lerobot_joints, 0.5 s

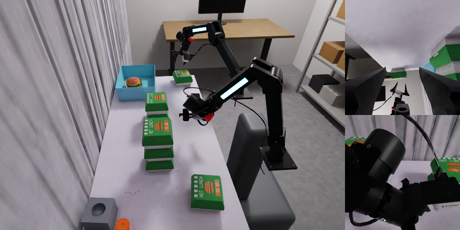R joints -57 141 122 -62 -14 -156, 322 -656 118, 29 0 -96, -94 -19 -29, 71. L joints -30 110 56 -6 35 51, 308 -34 104, 9 -71 -69, 100 4 9, 59. Camera 473 818 794, -5 -78 -62, -100 7 0
{"right_j1.pos": -57.2, "right_j2.pos": 140.7, "right_j3.pos": 121.5, "right_j4.pos": -61.8, "right_j5.pos": -13.7, "right_j6.pos": -156.2, "right_grip.pos": 85, "left_j1.pos": -29.7, "left_j2.pos": 110.3, "left_j3.pos": 55.5, "left_j4.pos": -5.7, "left_j5.pos": 34.7, "left_j6.pos": 51.0, "left_grip.pos": 71}

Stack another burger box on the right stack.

{"right_j1.pos": -58.2, "right_j2.pos": 142.6, "right_j3.pos": 124.0, "right_j4.pos": -61.3, "right_j5.pos": -13.1, "right_j6.pos": -157.6, "right_grip.pos": 85, "left_j1.pos": -30.0, "left_j2.pos": 109.5, "left_j3.pos": 54.9, "left_j4.pos": -5.3, "left_j5.pos": 34.7, "left_j6.pos": 50.4, "left_grip.pos": 72}
